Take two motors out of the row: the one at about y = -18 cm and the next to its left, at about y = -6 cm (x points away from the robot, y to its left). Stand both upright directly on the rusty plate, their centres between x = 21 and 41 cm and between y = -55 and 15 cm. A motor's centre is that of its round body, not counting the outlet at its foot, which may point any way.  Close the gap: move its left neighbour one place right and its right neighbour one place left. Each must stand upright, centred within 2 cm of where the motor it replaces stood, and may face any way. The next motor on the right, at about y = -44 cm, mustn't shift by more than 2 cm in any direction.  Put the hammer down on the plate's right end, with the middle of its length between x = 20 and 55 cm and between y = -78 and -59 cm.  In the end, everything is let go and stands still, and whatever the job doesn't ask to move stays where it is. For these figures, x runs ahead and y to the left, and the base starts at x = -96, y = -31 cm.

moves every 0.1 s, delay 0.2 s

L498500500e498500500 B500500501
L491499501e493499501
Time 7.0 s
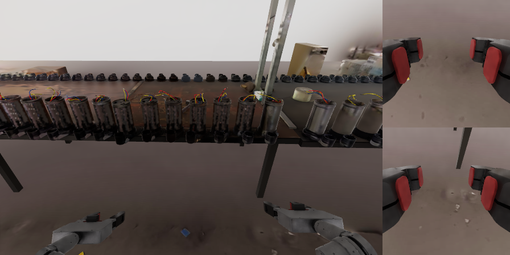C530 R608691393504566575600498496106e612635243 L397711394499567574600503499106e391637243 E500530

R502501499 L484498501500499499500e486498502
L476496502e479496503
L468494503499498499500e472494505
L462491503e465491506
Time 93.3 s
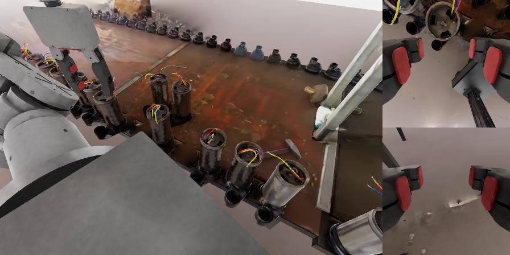C548 R650730228557566550567498426106e545623130 L406610399500600500598500479106e386497335 E546548

L497514503
L497514503500498500500
L499509503
L500509502
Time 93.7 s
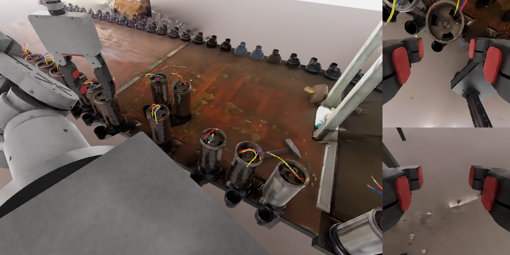C548 R650730228557566550567498426106e545623130 L405615400500600499598500482106e386498337 E546548

L500512503
L500514503
L500515503
L501510502
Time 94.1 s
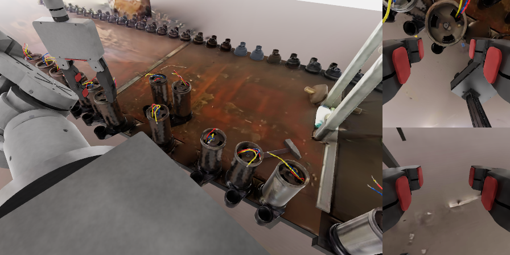C548 R650730228557566550567498426106e545623130 L405621402500600499599500483106e386499339 E546548

L501510502
L500513503
L500514503
L500514503
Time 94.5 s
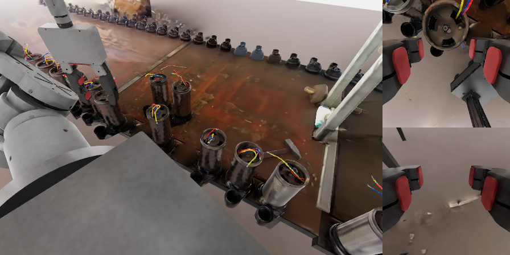C548 R650730228557566550567498426106e545623130 L405625403500600499599500483106e385500340 E546548

L500510502
L501509504
L501509506
L501510507
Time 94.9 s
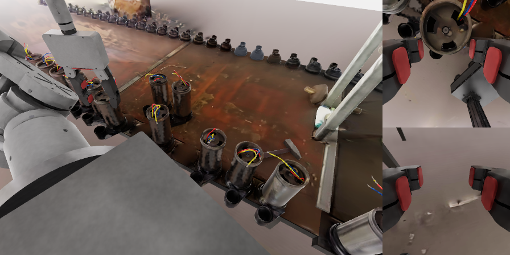C548 R650730228557566550567498426106e545623130 L406629404500600499598500483106e385501342 E546548

L501509506
L501508506
L501507505
L501506504
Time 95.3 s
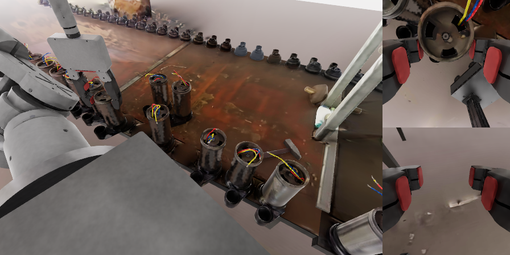C548 R650730228557566550567498426106e545623130 L406633406500600499599500483106e386503345 E546548

L500505504
L500505504
L501505503
L501505503
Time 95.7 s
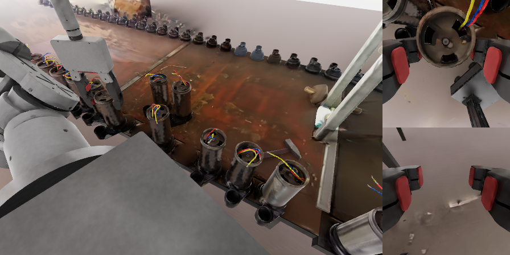C548 R650730228557566550567498426106e545623130 L406635408500600499599500483106e386504347 E546548

L500504503
L500504503
L501504502
L501503502
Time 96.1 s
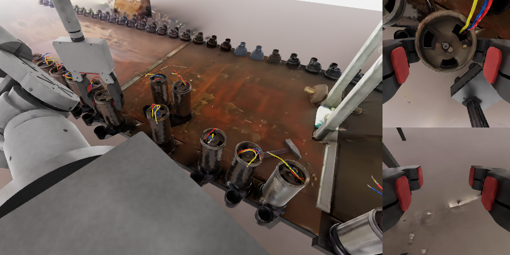C548 R650730228557566550567498426106e545623130 L406637409500600499599500483106e387505349 E546548

L500503502
L500503502
L500503503
L501503503
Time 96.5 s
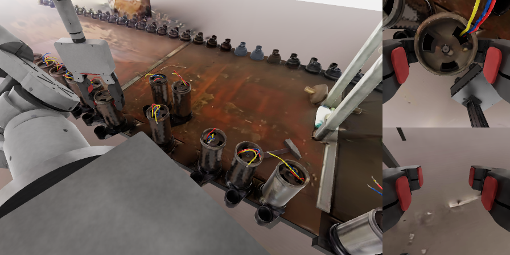C548 R650730228557566550567498426106e545623130 L406638410500600499599500483106e387505350 E546548

L501503502
L500503502
L500503502
L500503502
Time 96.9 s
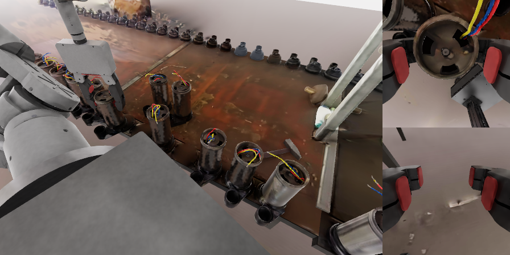C548 R650730228557566550567498426106e545623130 L406639411500600499599500483106e387506351 E546548

L500503501
hold
Le504497500
Le504497500
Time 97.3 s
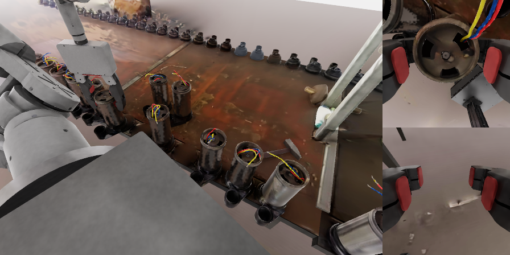C548 R650730228557566550567498426106e545623130 L406640412500600499599500483106e387506351 E546548

hold
hold
hold
L501500500500500500496
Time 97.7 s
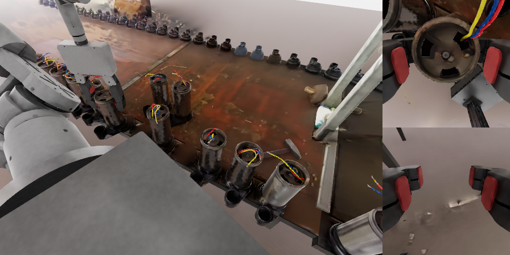C548 R650730228557566550567498426106e545623130 L406640411500600499599500483106e388506352 E546548

hold
L500500500500500500506
L500499500500500500495
hold
hold
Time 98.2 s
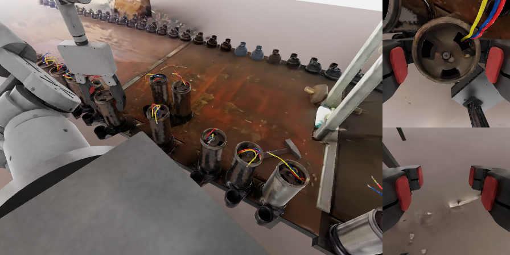C548 R650730228557566550567498426106e545623130 L406640411499600499598500483096e388506352 E546548

L500500500500500500496
hold
L505500498500500500506
L510500496500501500511
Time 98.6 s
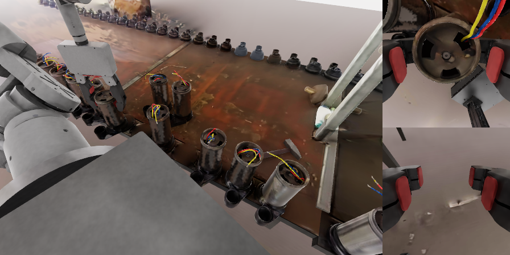C548 R650730228557566550567498426106e545623130 L406641411500600498598500482089e388506351 E546548

L513499495500501500507
L513500494500500500507
L513500493500500500511
L513500494
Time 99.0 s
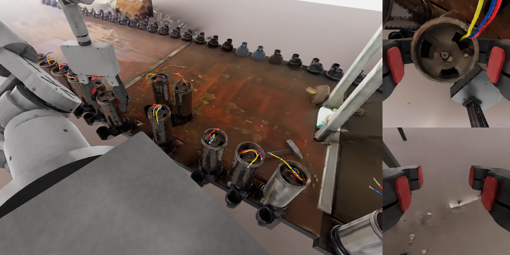C548 R650730228557566550567498426106e545623130 L411640409499600499598500482093e389505351 E546548

L513501494500501500510
L513500495
L514500495500500500509
L511500496
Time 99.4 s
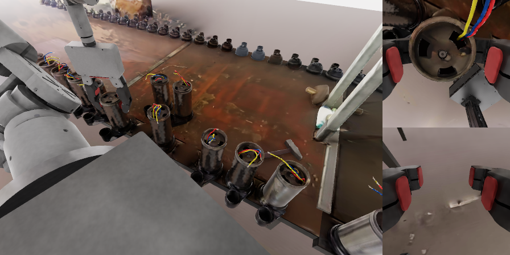C548 R650730228557566550567498426106e545623130 L416640407499600499598501481089e390504351 E546548

L511501495500500500508
L513500495500499500507
L514500495500499500508
L511501495500499500509
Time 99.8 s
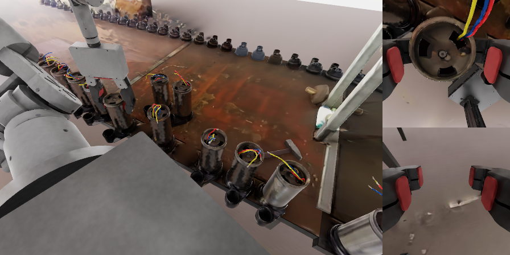C548 R650730228557566550567498426106e545623130 L421640405499600499598501482089e392503351 E546548

L512501496500499500508
L513500496500498500513
L514500496500498500500
L511500496500498500510e509494500
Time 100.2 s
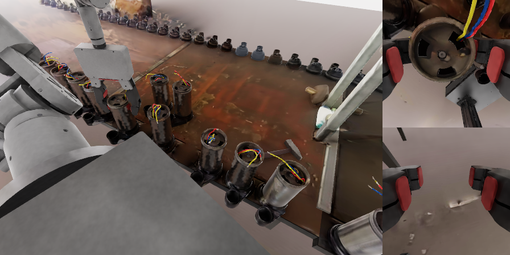C548 R650730228557566550567498426106e545623130 L425640403499600499599501483089e394502352 E546548

L511500496500497500500e510494500
L513500496500496500510
L514500497500497499500
L512501497500497499508
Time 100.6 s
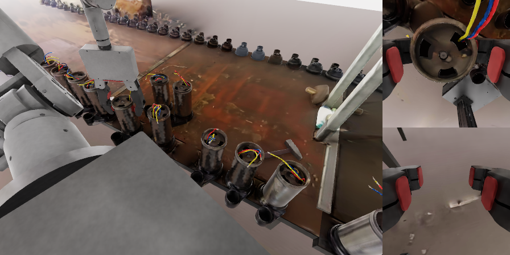C548 R650730228557566550567498426106e545623130 L430640402498600499599501488092e397500352 E546548

L511500497500497500500
L511501498500496500507
L510501498500496500508
L510500499500497500508e511494500
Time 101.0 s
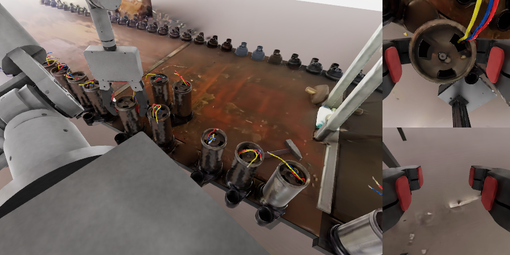C548 R650730228557566550567498426106e545623130 L435640401499600499600501493092e399500353 E546548

L508500497500497500512e511494500
L506501498
L505501499500498500511
L506500500500497500500
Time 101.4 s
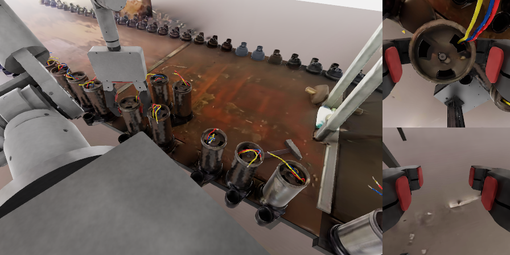C548 R650730228557566550567498426106e545623130 L438640400499600499600501496096e402498353 E546548

L507501499500496500510
L506500499500497500500
L505500499500497500509
L505500500
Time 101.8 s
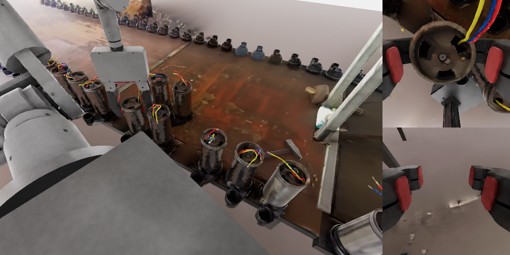C548 R650730228557566550567498426106e545623130 L440640399499600499600501501088e404498353 E546548

L505500500500498500507
L504500500500497500507e509495499
L504500500500497500507e510494498
L504500499500498500513
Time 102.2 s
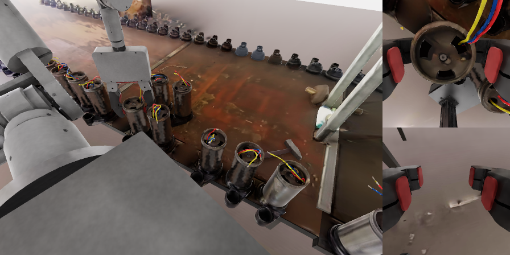C548 R650730228557566550567498426106e545623130 L442640399499600499600502504087e406497354 E546548

L504500500500498500500
L503501500500499499509
hold
L499500500500500500526
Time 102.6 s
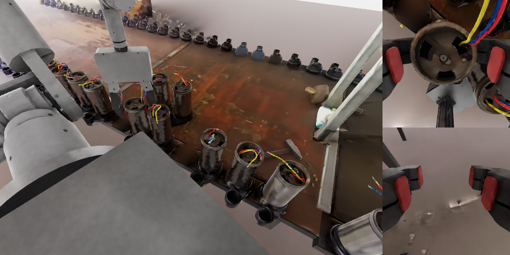C548 R650730228557566550567498426106e545623130 L443640399499600499600501507091e408496354 E546548

L498499501500500500522
L497500500
L497500500e504496497
L497500500e505495497
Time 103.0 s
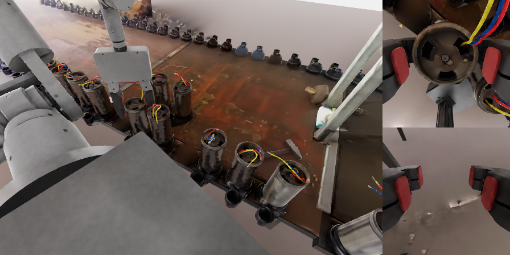C548 R650730228557566550567498426106e545623130 L443640399499600499600501507106e408496353 E546548

L497500500
hold
hold
hold
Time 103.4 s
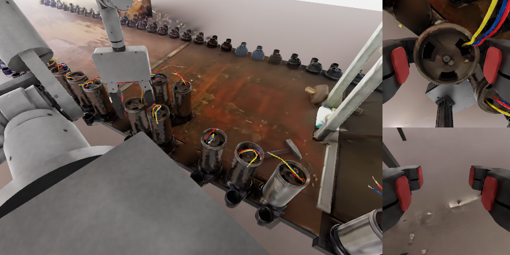C548 R650730228557566550567498426106e545623130 L442640399500600499600500507106e409495352 E546548

hold
L498492508502500500500e501497497
L493471527505499500500e502492489
L490444545508499499500e502487481
L491423551511499497500e502484474
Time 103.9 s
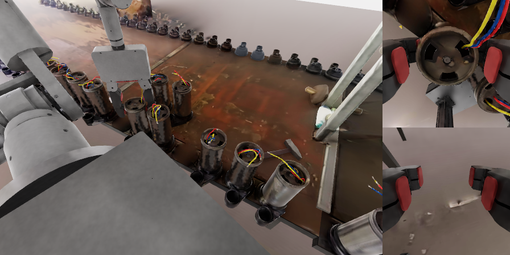C548 R650730228557566550567498426106e545623130 L441635403500600502600500507106e409493349 E546548

L495416544511500495500e501484471
L499424532510501495500e501487475
L501450517506501496500e501492483
L501480506502501498500e500497493
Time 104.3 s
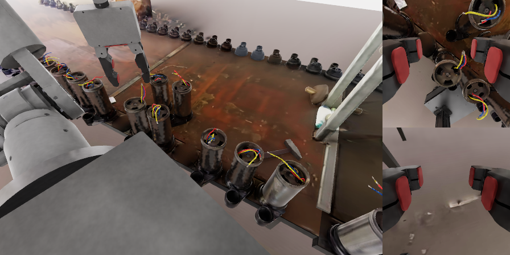C548 R650730228557566550567498426106e545623130 L438603423505598518600494507106e409488341 E546548

L501496501
hold
hold
hold
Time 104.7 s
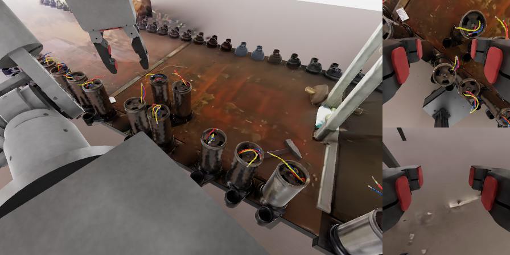C548 R650730228557566550567498426106e545623130 L439598424507598519599492506106e410486338 E546548

hold
hold
hold
hold
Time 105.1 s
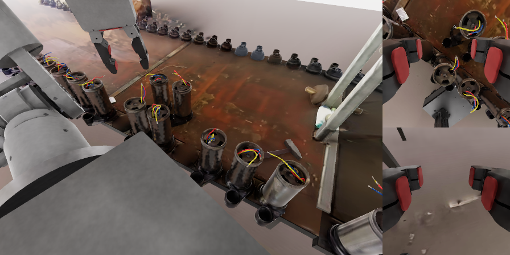C548 R650730228557566550567498426106e545623130 L439598424507598519599492506106e410486338 E546548

hold
hold
hold
hold
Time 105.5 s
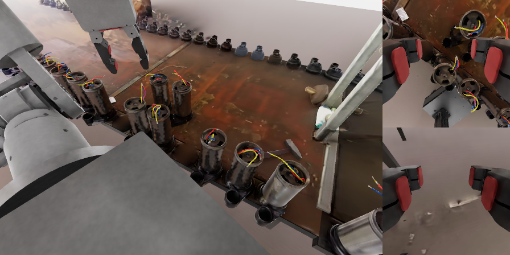C548 R650730228557566550567498426106e545623130 L439598424507598519599492506106e410486338 E546548

hold
hold
hold
hold
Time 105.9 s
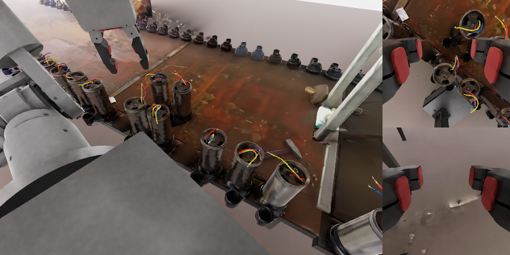C548 R650730228557566550567498426106e545623130 L439598424507598519599492506106e410486338 E546548

done
